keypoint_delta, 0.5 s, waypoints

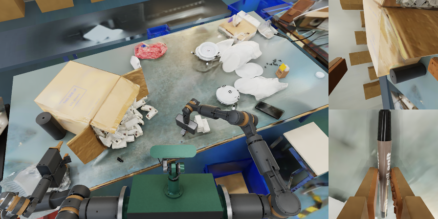R 125 1197 645, 9 99 11, -81 1 59, 10. L -484 848 364, -1 35 94, -1 94 -35, 72. Camera 1216, -2 82 57, 100 2 0

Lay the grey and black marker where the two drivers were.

R500503500496499503503499498 L500500500499500500500500500
